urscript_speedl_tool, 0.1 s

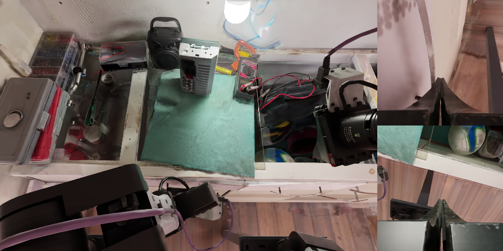R 254 395 121, -9 94 32, 97 1 26, 0. L -39 685 68, 17 94 29, -3 30 -95, 0. Camera 568, 0 91 41, 100 0 0

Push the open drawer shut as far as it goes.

speedl(in_tool([0.000, 0.000, 0.000, 0.00, 0.00, 0.00]), a=5) # right
rq_move(255) # right
speedl(in_tool([0.012, 0.045, -0.047, 0.00, 0.00, 0.00]), a=5) # left
rq_move(255) # left
